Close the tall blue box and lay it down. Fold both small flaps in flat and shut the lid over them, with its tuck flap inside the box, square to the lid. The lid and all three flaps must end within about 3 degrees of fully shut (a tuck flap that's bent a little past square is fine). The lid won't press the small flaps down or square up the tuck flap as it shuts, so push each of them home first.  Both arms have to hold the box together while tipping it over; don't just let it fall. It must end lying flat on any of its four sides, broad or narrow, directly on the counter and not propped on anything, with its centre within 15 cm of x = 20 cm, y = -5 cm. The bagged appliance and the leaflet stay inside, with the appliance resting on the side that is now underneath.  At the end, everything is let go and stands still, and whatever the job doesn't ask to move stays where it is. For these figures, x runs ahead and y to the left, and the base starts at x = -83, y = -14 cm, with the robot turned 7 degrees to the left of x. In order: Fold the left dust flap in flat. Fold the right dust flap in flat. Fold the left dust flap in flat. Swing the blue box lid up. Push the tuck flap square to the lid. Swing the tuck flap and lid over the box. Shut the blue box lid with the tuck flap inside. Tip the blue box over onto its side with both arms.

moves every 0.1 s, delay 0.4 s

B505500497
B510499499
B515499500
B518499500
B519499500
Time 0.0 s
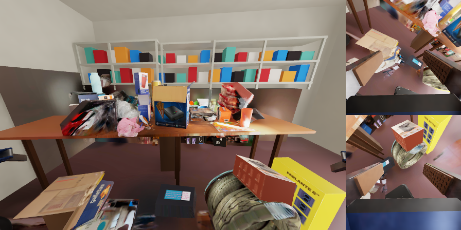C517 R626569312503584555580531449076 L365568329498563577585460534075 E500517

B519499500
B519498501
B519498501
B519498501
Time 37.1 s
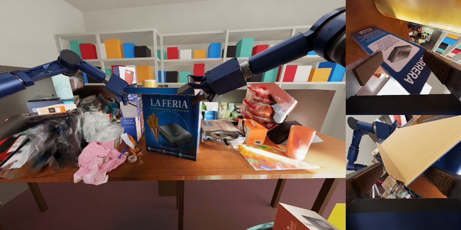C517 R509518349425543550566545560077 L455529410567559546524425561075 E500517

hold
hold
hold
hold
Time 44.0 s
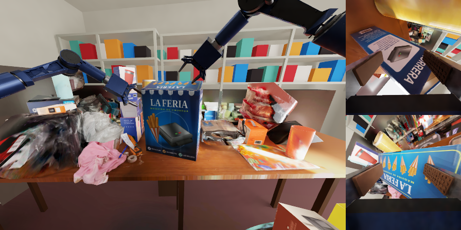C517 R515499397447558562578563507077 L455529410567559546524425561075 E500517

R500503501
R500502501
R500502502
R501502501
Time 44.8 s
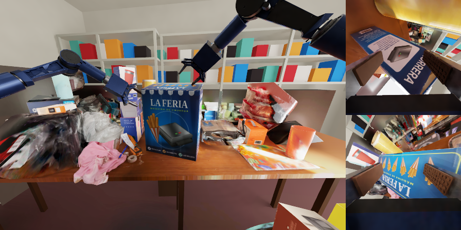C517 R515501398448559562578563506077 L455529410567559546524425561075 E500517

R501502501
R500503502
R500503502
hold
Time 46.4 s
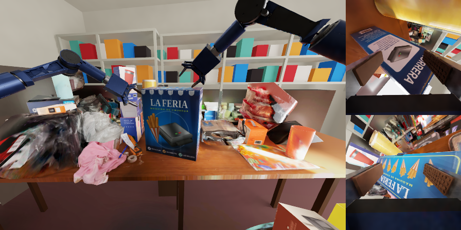C517 R516504399448559562577564504077 L455529410567559546524425561075 E500517

R500502500
R500503500
R500503500
R500500500
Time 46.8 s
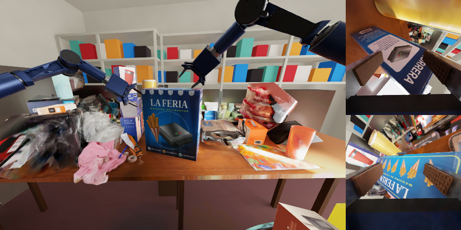C517 R516505399448559562577564504077 L455529410567559546524425561075 E500517

R500500500
R500500500
R499499499
R499498500
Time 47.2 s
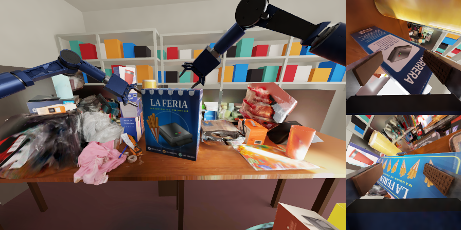C517 R516505400447558562577564505077 L455529410567559546524425561075 E500517

hold
hold
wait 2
R504497497500501501486 L505503499500501499460
R508494494500502501486 L510507497500501499460
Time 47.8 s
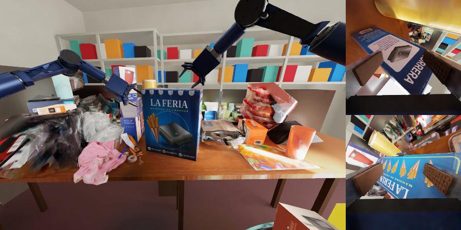C517 R516505400448559562577564504076 L455529410567559546524425561075 E500517

R510493493499503501490 L511508497500501500460
R506495496 L507505498500501501460
R506499496499503504489 L503502499500501500470
R510501493498506506489 L501500500500500500484
R513501492498507506492
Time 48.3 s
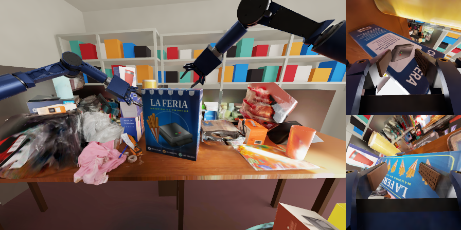C517 R518504398449559562576564502062 L458531409568558545524424561039 E500517

R510500494499506505500
R510501494498506505488
R511502492498507506488 L501500499
R512501492498507506492
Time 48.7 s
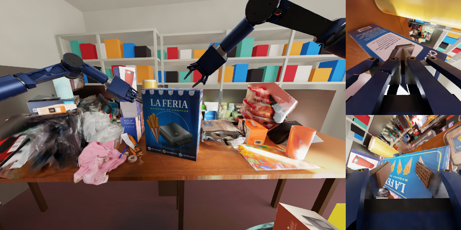C517 R521504396450558564572569495050 L458532409568558545524425561000 E500517

R510501494498506505500
R509501494498506505489
R511501493498507506489
R512501492498507506492
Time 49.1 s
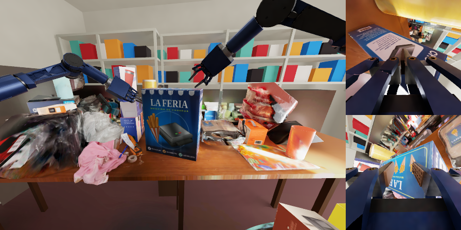C517 R526505393452556568565575485037 L458532409568558545524425561000 E500517

R510501493498506505500 L501500500
R509501494498506505488
R511502493498507506488
R512502492498507507492
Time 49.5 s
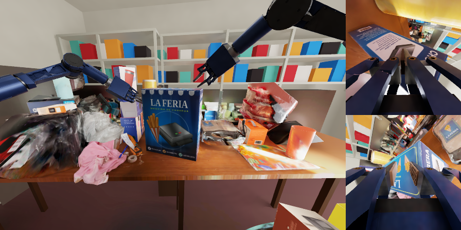C517 R530505390454554571556579476026 L458532409568558545524425561000 E500517

R509501494498506505500 L501501500
R508503494498507506495
R508506493498508508495 L500500499
R509506493497508507500
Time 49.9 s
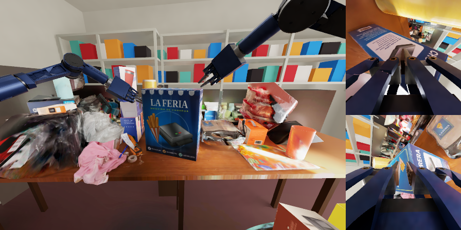C517 R535506387457553573546583468013 L458532409568558545524425561000 E500517

R506509495497508507495 L501500500
R503512496498508507500
R502514496497508507500
R501508498498505504500
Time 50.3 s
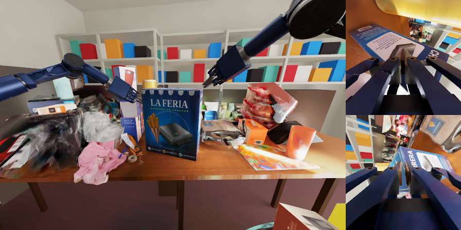C517 R539508384460551576533585460005 L459532409568558545524425561000 E500517

R500508499499504503500
R498512499498506505500
R497514499498506505500 L501500500
R497514499498506505500
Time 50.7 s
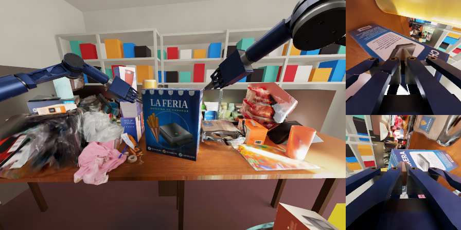C517 R540511382464550578519586453000 L459532409568558545524425561000 E500517

R498510499499504503500
R498510500499504503500
R498513500498505505500 L500500499
R498513499498505504500
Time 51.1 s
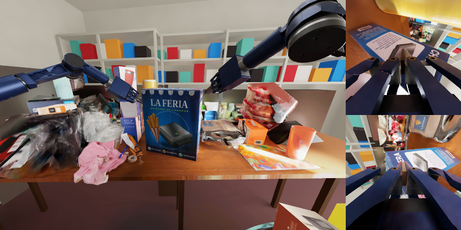C517 R540516382467550580508586449000 L459532409568558545524425561000 E500517

R498511499498505504500
R497510499499504504500 L501500500
R499507500499502502500
R499506500499502501500
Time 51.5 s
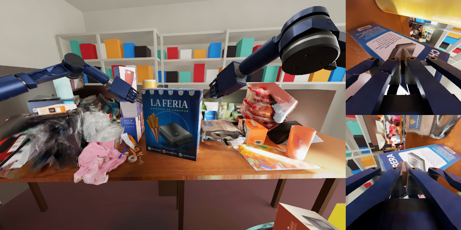C517 R539520382470550581500585447000 L459532409568558545524425561000 E500517

R497507500
R497507500500501501500
R498506501499502502500
R498506501
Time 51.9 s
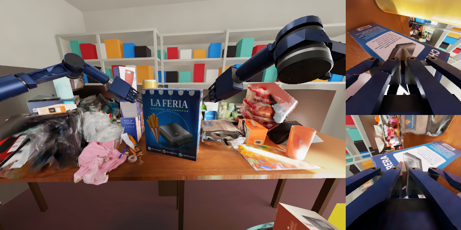C517 R538525381472551582492583446000 L459532409568558545524425561000 E500517

R498505500500501501500
R498505500
R498505500499501501500
R499504500
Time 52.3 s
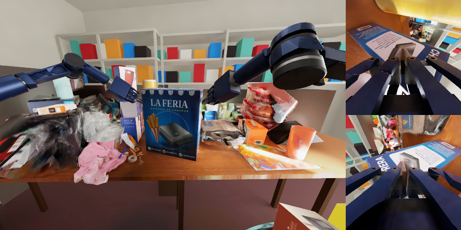C517 R537528382473551582489583445000 L459532409568558545524425561000 E500517

R499503500500501501500
R499503500
R499503500
R499503501500501501500
